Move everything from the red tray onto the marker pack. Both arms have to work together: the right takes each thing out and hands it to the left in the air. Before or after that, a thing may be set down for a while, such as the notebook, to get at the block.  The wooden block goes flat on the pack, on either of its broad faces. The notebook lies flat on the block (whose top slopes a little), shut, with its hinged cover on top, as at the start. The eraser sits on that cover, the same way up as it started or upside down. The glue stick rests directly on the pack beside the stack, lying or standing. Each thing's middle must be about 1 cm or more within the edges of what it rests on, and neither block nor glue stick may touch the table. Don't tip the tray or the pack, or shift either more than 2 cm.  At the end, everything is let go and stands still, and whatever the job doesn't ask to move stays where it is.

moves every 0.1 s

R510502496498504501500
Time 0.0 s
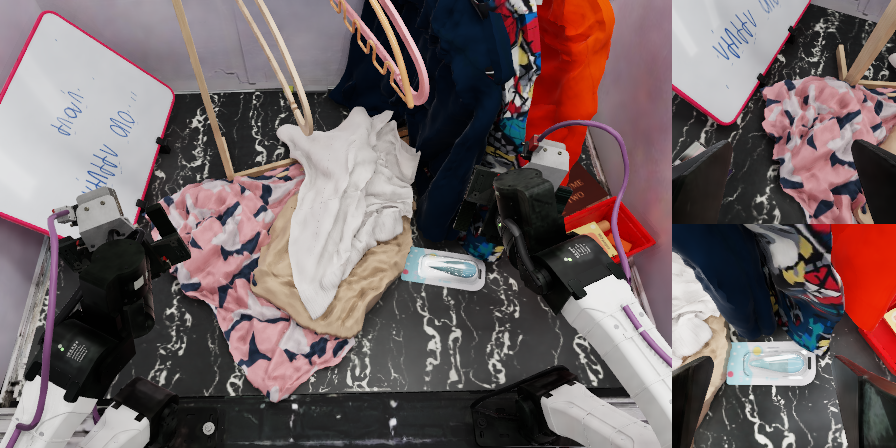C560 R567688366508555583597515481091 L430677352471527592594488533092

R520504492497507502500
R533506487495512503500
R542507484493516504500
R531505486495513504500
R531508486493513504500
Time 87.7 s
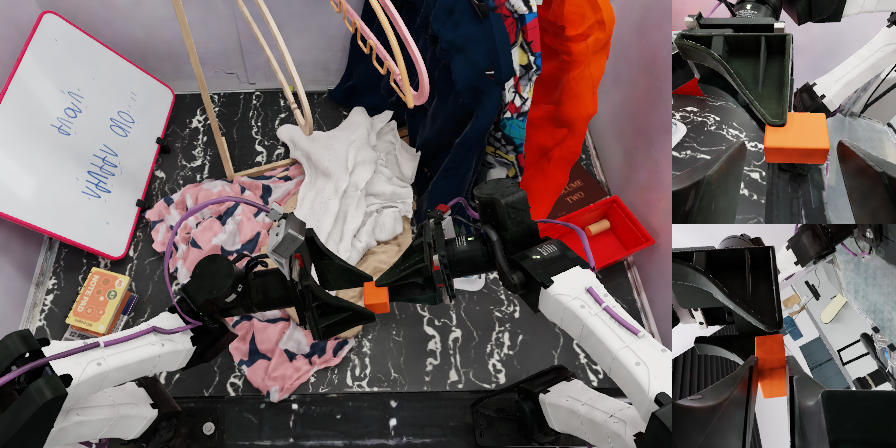C560 R519678328405530496528585456021 L517676325598484508500456410070

L502491500502501497500
L502491500502501497462
L502491500502501498462
L502492501502500498472
L502493501502500498490
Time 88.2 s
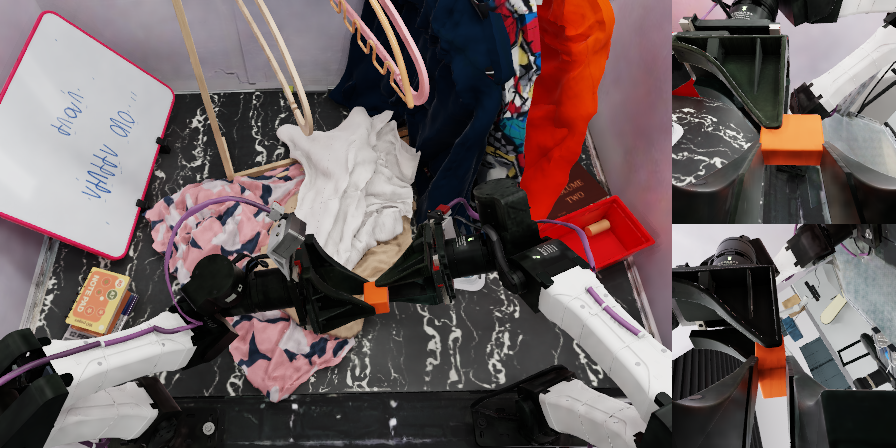C560 R519679328405530497528585456021 L517675325598483507499456410042

L502493501502500498491
L502493501502500498491
L501494501
L501494501
R499500500500499501521 L501494501
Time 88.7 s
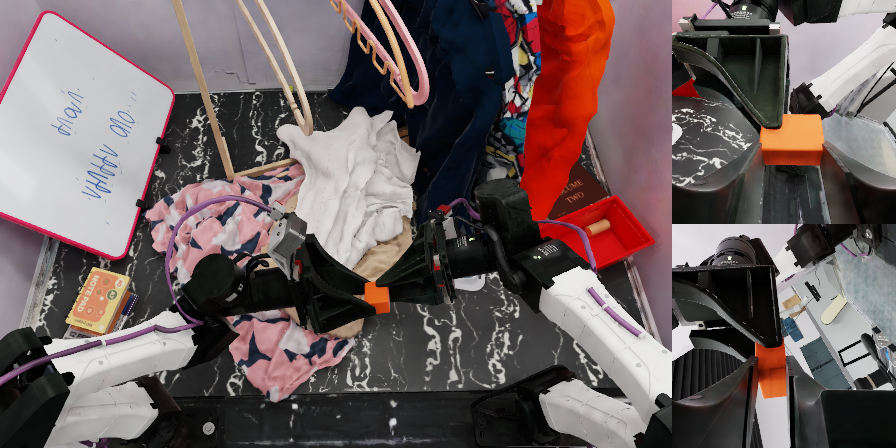C560 R519678328405530497528585455021 L517675325598483507498456410042

R499500500500499501521 L501494501
R499500500500499500517 L501494501
hold
L498502499
L498503499
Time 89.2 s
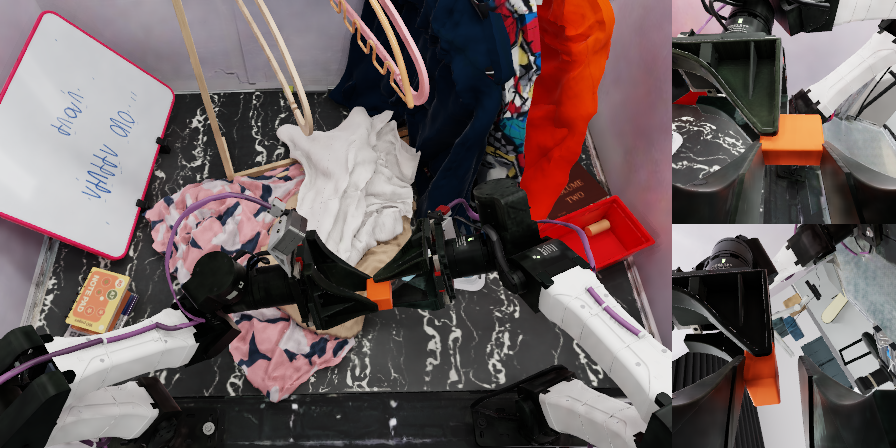C560 R519678328405530496528585455040 L518673325598481506497457410041

L498503499
R506501500503503500500 L493505501500498501490
R511502501505506500500 L487508504501496502490
R519507502507510497500 L479514510501492504490
R525515502508514494500 L472523515500489508490
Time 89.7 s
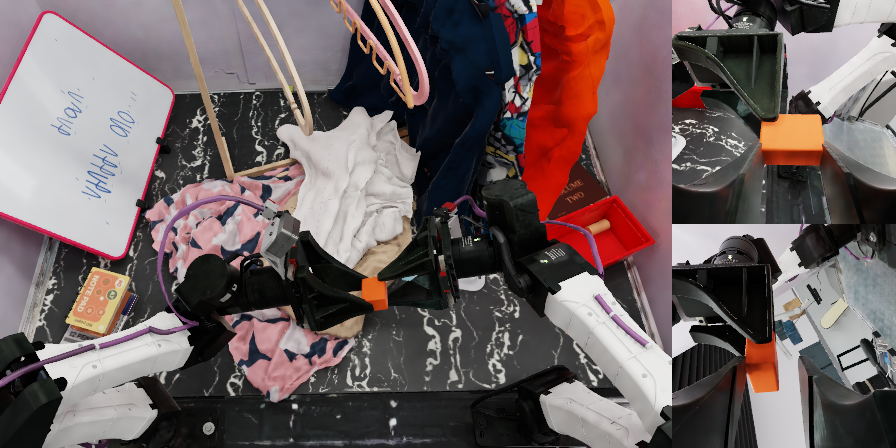C560 R521676328404529501526587459040 L515672325598480508499460408041

R528528504507517490500 L469533525498486512490
R529538504505518487500 L468539530496485515490
R524536504504516487500 L475543526493487516490
R526538507504516485500 L475549525491488518490
R527540508504517484500 L474551525490488519490
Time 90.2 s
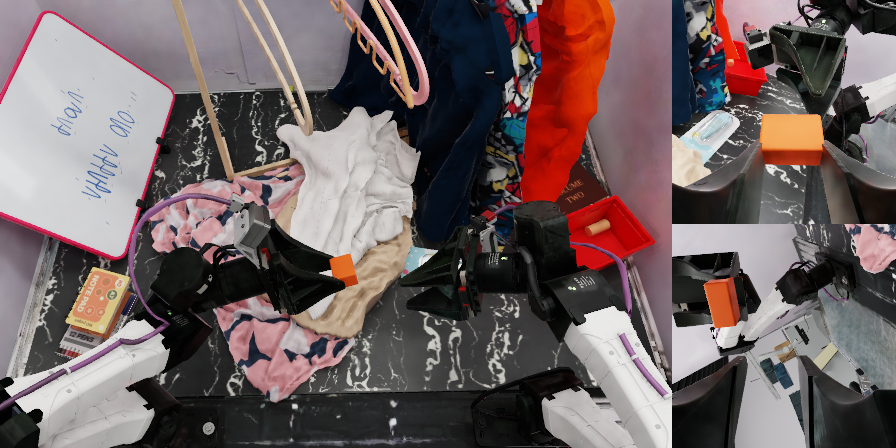C560 R530683330410538521528588462040 L505677336596488525519463409041

R526539508503515485500 L476548522491490517490
R528540509503516484500 L472548523490489518490
R530540510503516483500 L471546522490489518490
R528537510503515484500 L472542519491490516490
R531537511503515483495 L469538519491489516490
